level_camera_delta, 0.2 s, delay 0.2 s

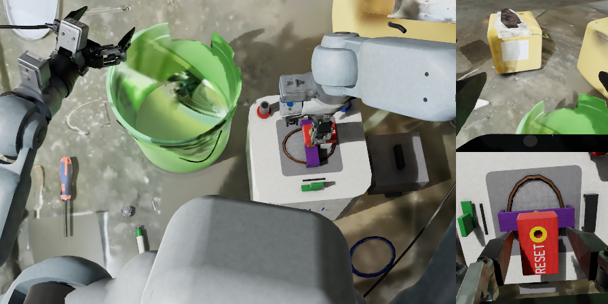R 176 1114 427, -1 100 0, -9 0 100, 54. L -219 931 583, 41 30 86, 90 0 -44, 101. Camera 1450, 0 95 32, 100 0 0

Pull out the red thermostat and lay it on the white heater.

R500514499500500500501
